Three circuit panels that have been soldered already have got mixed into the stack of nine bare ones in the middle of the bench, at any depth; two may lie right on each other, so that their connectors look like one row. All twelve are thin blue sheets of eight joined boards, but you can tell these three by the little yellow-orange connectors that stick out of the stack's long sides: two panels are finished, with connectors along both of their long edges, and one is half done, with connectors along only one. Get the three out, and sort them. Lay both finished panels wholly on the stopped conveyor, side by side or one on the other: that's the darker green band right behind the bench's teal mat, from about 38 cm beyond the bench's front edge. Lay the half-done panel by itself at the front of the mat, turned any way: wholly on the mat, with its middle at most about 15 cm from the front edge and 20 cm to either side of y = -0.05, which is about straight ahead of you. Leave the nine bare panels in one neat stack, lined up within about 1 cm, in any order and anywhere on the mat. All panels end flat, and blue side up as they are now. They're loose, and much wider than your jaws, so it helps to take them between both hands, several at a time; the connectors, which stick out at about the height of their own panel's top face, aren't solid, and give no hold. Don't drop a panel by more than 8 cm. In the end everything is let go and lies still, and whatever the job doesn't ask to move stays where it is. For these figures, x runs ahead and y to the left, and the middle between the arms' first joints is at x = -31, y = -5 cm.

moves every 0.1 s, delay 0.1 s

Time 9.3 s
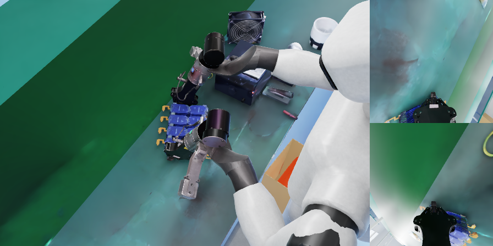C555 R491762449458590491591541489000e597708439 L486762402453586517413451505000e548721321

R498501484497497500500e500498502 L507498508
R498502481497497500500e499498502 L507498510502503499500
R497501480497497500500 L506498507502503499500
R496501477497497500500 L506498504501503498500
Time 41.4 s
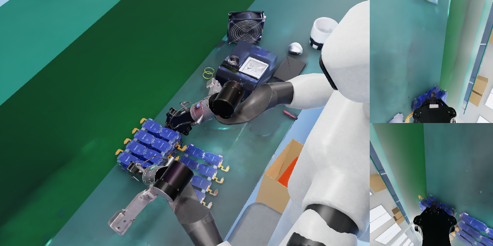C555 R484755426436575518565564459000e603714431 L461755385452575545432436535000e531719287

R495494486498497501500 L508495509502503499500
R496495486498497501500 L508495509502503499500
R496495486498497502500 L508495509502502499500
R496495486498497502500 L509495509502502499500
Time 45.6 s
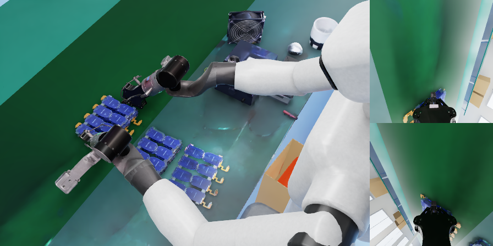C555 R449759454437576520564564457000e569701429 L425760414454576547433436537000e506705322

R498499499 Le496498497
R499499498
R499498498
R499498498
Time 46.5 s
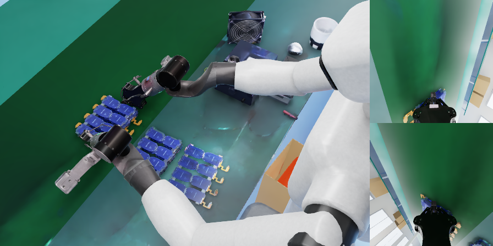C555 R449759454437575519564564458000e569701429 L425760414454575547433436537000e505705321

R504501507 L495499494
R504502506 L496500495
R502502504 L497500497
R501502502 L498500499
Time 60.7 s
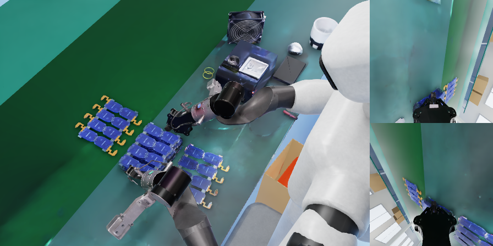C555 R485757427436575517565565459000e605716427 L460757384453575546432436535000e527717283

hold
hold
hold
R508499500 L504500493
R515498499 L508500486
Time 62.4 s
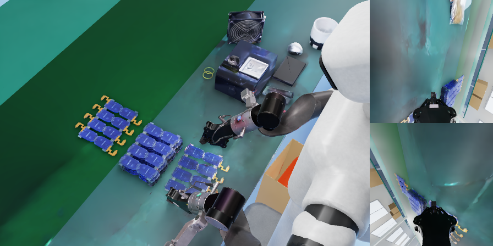C555 R511759416435575513567564464000e631714426 L488759368449575542430435530000e548714266

R508504495 L513505499
R505505495501500499500 L509505501499498500500
R503506495502501499500 L506505502497497501500
R501505495 L505505503
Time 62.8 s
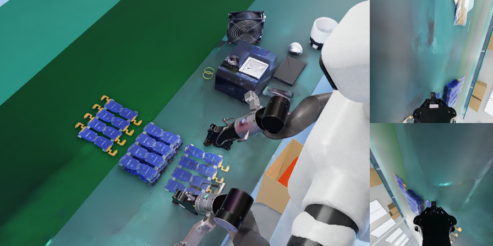C555 R514761415436575515568565465000e632714426 L492761367447576538429436529000e552714267

R500503494500501499500 L504503505
R499501494 L503502505
R497501491 L504502506
R497501492 L504501506
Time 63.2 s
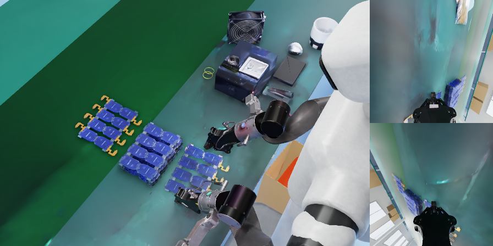C555 R514761413437576516568564464000e631715424 L493761369447576538429436529000e552715269

R498501495 L503501504
R499501497 L502501502
R500501498 L501502501
R500501498 L501502501
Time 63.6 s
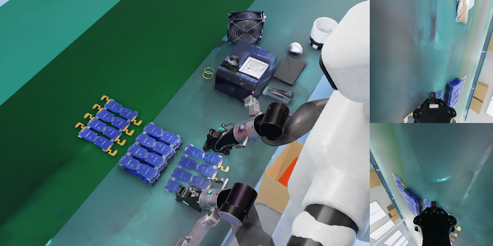C555 R513761413437576516568564464000e631715424 L493761370447576538429436529000e552716269

R500501498 L501501501
R500501498 L501501501
R500501498 L501501501
R500501498 L502501501
R500500496499499500500 L503501501500501499500
R501500494 L504501502
R500500492498498500500 L506500503501502498500
R500500491498497500500 L507500504
R500496491 L506497504
R499493492 L505494504
R498490493 L504490505
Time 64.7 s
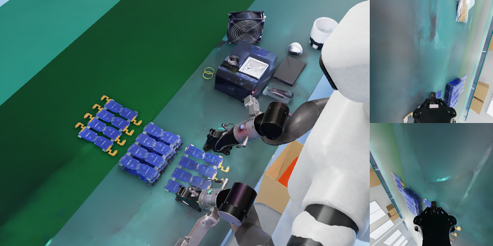C555 R513761412437576515569564465000e630715424 L493761370448576538429436530000e552716270

R497487494 L503487505
R498490493 L503490505
R498494493 L504494505
R498497493 L504497505e505501501
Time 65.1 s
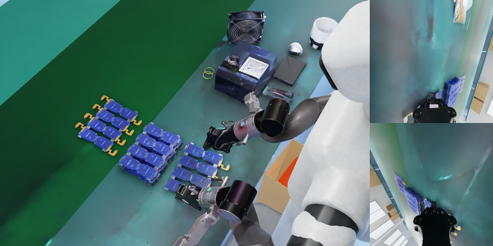C555 R513759412437576515569564465000e630715425 L493759370448576538429437530000e551716270

R498497493 L504497505
R499498493 L505497505
R499498493 L505497505
R499498493 L504497505
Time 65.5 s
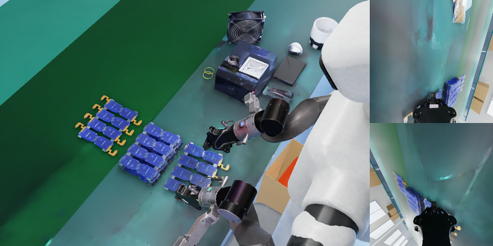C555 R513758412437576515568564465000e631715425 L493758370448576538429436530000e552716269

R499498493 L504497505
R507498489499501501500 L510497502502503500500
R515498485499503501500 L516497499502505500500
R522500481498503501500 L521500496501506499500
R523501482498503501500 L522501497501506499500
R519502484 L519501498501505499500
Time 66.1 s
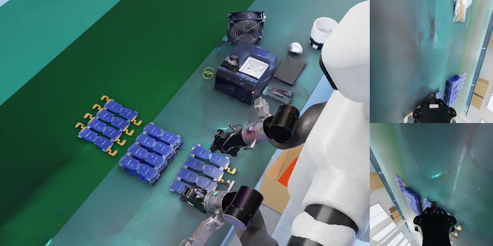C555 R519758410437575519565565461000e635714423 L498759368449576541431436533000e553714265

R513501486499501500500 L515499499501505499500
R510499488e510500486 L513498500501504499500
R505501489e508501485 L508500502
R501504492 L506503504
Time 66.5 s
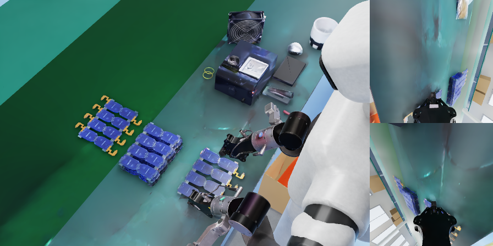C555 R525760407438575521564565459000e640713419 L502759366451576543432436536000e555711262

R499503495499500500500 L504503504
R499502496 L504502503
R499500499 L501500500
R500499501500500501500 L498499498500500500500
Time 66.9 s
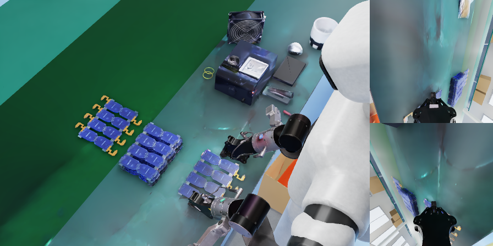C555 R525761407439576521565564458000e641713417 L502761366452576544432436536000e555711261

R501499503 L498499498e505500500
R502498505499499501500 L497498497501501500500e505497496
R503497507498498502500e511494501 L495497495503502499500
R502497507e509496499 L495497494
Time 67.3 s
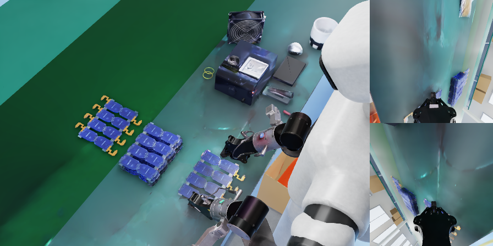C555 R526761407437575519564564458000e642713418 L502761366453576545432437536000e556710261

R502499503 L496497496
L498498500
R500498501 L498498500
R499498502 L498498500
R499499502 L498498500
R500499501 L499498500
hold
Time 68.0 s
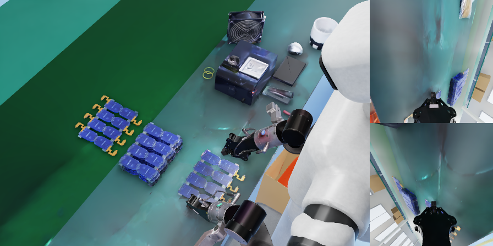C555 R526761408437575519564564458000e644712418 L501761365454576546432436536000e556709259

hold
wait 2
R501492505 L497493497
R502485509 L493485495
R496477515 L485476497
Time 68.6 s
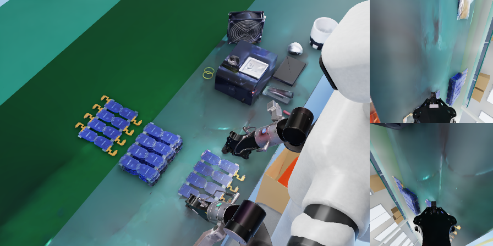C555 R527759410437575519564564458000e644711419 L500758364454576546432436536000e555709258

R490471519 L478471500
R483467525501500501540 L470467504501500501540
R479466527501500501540 L466467505501499501540
R480471524501500501540 L469472505501499502540e479508514
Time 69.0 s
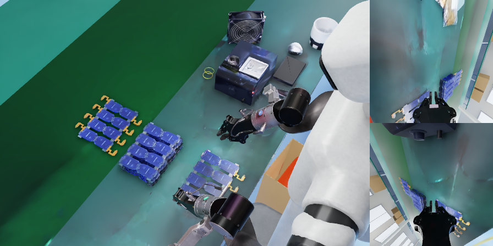C555 R522747418438576518565563458029e639711425 L490746364455576546431437536029e547710260

R483475520500500502540 L475476506501500502540
R491487511500500501529 L488488504500500500529
R497495505501500501515 L494495502500500501516
hold
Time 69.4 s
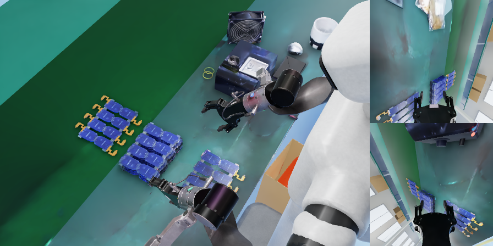C555 R518740424436575519564565458068e634712429 L484740365453575546432436536068e542712263

hold
hold
hold
hold
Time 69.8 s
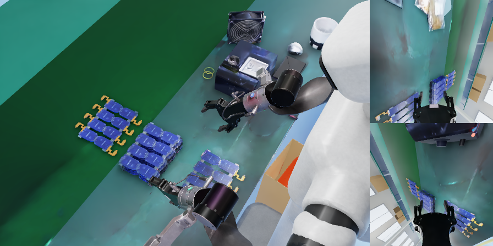C555 R518740424436575519564565458070e634712429 L483740365453575546432436536070e542712263

hold
hold
hold
hold
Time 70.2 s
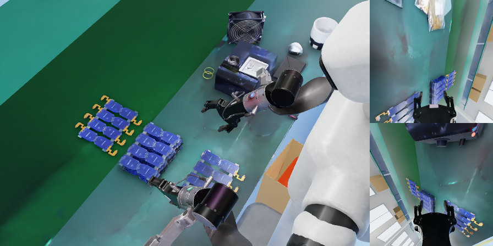C555 R518740423436575519564565458070e634712429 L483740365453575546432436536070e542712263

hold
hold
hold
hold
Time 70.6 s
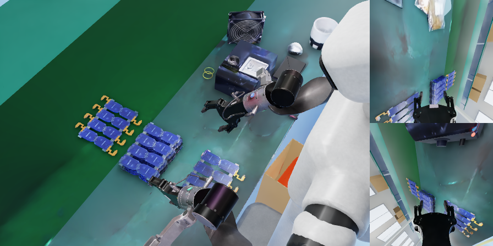C555 R518740423436575519564565458070e634712429 L483740365453575546432436536070e542712263

done
